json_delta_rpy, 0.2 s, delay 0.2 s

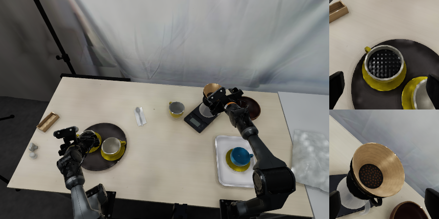R 466 -222 262, 81 11 -57, 46 -73 51, 99. L 218 406 189, 67 31 -68, 42 -91 0, 99. Camera -137 15 1023, 56 3 -83, 8 -100 2

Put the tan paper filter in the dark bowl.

{"right": {"position": {"x": 4.8, "y": 11.4, "z": -7.8}, "rotation": {"roll": -1.8, "pitch": 3.0, "yaw": 3.3}, "grip": 1.00}, "left": {"grip": 1.00}}
